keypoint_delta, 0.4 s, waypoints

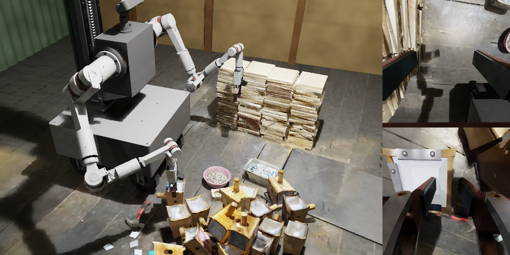R -81 1271 1301, 6 100 8, -7 8 -99, 35. L 273 1085 1891, 3 100 -2, -35 0 -94, 78. Camera 1412, 0 56 83, 100 0 0

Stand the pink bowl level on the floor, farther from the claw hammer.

R480441499500500502500500493 L500500500
